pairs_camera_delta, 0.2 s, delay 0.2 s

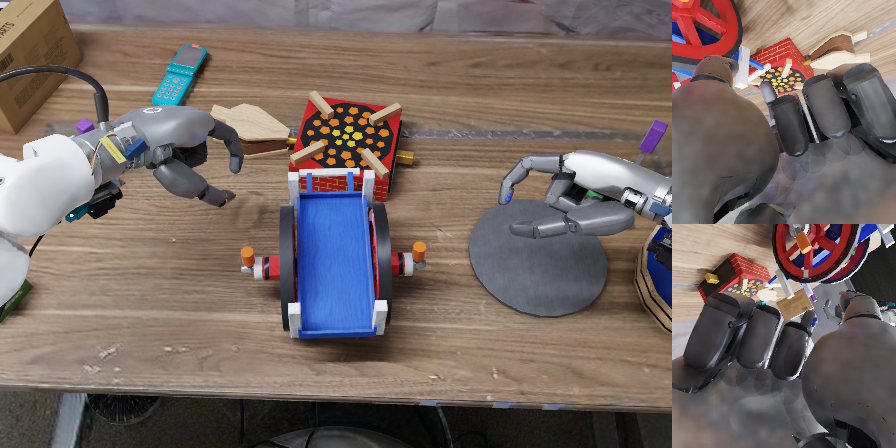R 204 -13 761, -84 44 33, 18 79 -59, 30, tips -54 -140 239, -50 -179 238, -21 -141 139, -5 -146 136, 10 -155 126. L -134 -54 829, 38 51 77, 8 -85 52, 30, tips -46 143 228, -46 182 227, -19 147 133, 3 148 132, 18 156 121. Camera 848, 1 -56 -83

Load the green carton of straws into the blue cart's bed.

R: position x=+2 y=+0 z=-2 rotation rx=+0.0 ry=+0.1 rz=-0.1 grip=+3 thumb thumb_x=+0 thumb_y=-1 thumb_z=+0 index index_x=+0 index_y=+1 index_z=+0 middle middle_x=+0 middle_y=+0 middle_z=+0 | L: position x=-106 y=+19 z=-9 rotation rx=+2.2 ry=-4.0 rz=+9.8 grip=+2 thumb thumb_x=+0 thumb_y=+1 thumb_z=+0 index index_x=+0 index_y=-1 index_z=+0 middle middle_x=+0 middle_y=+0 middle_z=+0 ring ring_x=+0 ring_y=+0 ring_z=+0
